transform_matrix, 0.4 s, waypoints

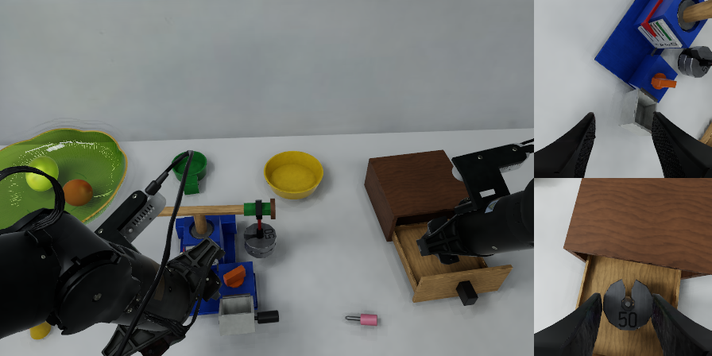R 356 -212 51, 50 13 -86, 26 -97 1, 44. L 246 112 92, 34 -22 -91, 61 -69 39, 49. Camera 8 25 540, 69 0 -72, -3 -100 -3
right matrix: 0.829 0.261 0.495 0.356 0.227 -0.965 0.128 -0.212 0.512 0.006 -0.859 0.051; gripper: 0.044
left matrix: 0.714 0.611 0.341 0.246 0.693 -0.688 -0.217 0.112 0.102 0.391 -0.915 0.092; gripper: 0.049

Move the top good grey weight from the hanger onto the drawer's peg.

right matrix: 0.835 0.248 0.491 0.353 0.212 -0.969 0.128 -0.212 0.508 -0.003 -0.862 0.036; gripper: 0.039
left matrix: 0.717 0.609 0.340 0.245 0.690 -0.690 -0.218 0.112 0.102 0.391 -0.915 0.092; gripper: 0.050
